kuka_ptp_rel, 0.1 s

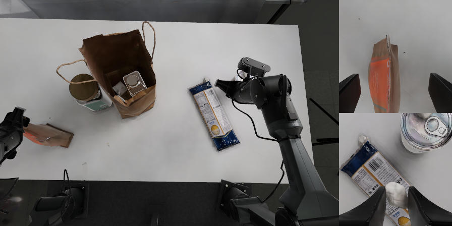R joints 22 96 -76 -3 62 27, 364 -264 162, 23 -1 -97, -35 -93 -7, 23. L joints 3 62 -53 22 65 -71, 228 393 199, 28 37 -89, 92 -38 13, 69. Camera 194 -42 747, 17 -2 -99, 1 -100 2

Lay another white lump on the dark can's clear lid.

R: PTP_REL {A1 -1.22, A2 1.34, A3 -2.11, A4 0.46, A5 0.34, A6 -3.96}
R: GRIP(17.7)
L: GRIP(69.4)
